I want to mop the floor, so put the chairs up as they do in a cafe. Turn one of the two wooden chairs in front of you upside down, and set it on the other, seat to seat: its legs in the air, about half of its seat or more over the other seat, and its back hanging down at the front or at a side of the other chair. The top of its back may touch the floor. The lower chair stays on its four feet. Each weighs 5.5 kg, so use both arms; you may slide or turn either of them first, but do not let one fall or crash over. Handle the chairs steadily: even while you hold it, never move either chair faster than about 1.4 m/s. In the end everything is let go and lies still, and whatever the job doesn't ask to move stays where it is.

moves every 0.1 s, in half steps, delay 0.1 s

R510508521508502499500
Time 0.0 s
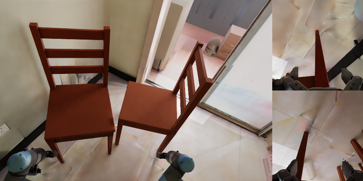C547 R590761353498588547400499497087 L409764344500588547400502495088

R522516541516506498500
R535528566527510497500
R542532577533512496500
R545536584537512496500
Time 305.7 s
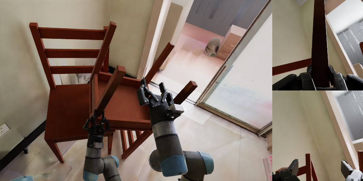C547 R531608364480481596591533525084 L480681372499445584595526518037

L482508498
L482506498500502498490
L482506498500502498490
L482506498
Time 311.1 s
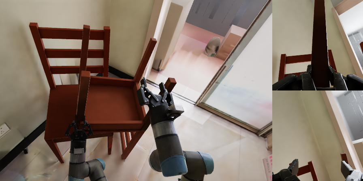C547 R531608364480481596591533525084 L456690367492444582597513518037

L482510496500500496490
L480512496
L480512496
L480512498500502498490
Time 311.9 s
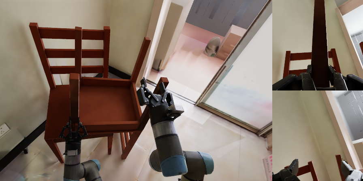C547 R531608364480481596591533525084 L449694366490444582598509518037

L482512496
L482512496502502496490
L482512496
L482512496
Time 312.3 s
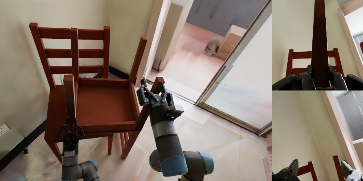C547 R531608364480481596591533525084 L445696365489443581598506518037

L484512496500500498490
L482512496
L482512496500500496490
L482512496
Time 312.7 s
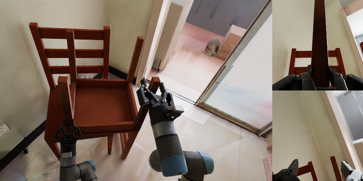C547 R531608364480481596591533525084 L442698364487443581598504518037

L482512496500500498490
L482512496500500498490
L482512496
L482512496500500496490
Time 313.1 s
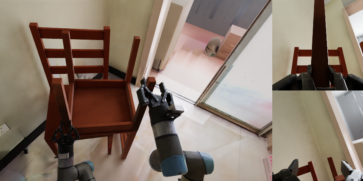C547 R531608364480481596591533525084 L438700364486443581598503519037

L482512496
L482512496500500496490
L482512496
L482512496502502498490
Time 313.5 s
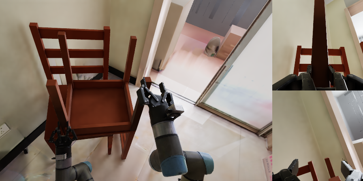C547 R531608364480481596591533525084 L435702363484443581598500519037

L490508499
L490506499500502498490
L492506497
L490508497500500498490
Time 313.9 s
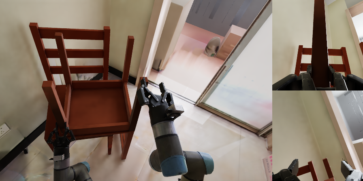C547 R531608364480481596591533525084 L432704362484443581598499518037

L490508497
L492506499
L492506499500500498490
L494504499
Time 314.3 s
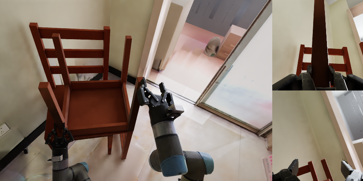C547 R531608364480481596591533525084 L430705362484443580598498518037

L494504499
L496504500
L494504499
L494504497
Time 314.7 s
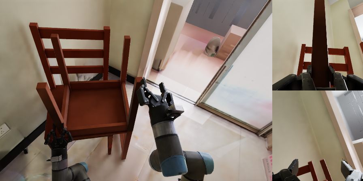C547 R531608364480481596591533525084 L429706362483443580598496519037

L496504498
L498502498
L498502500500500498490
L498502500
